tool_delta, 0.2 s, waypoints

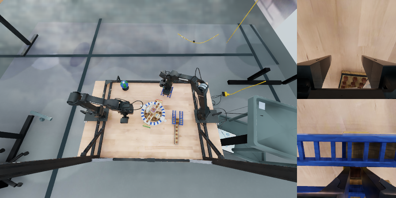R 188 985 546, 0 100 0, 33 0 94, 13. L -178 970 288, 26 97 0, 3 -1 100, 55. Camera 1046, 0 91 41, 100 0 0

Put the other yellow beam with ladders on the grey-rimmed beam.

R500478461500500499487 L500500499500500499501
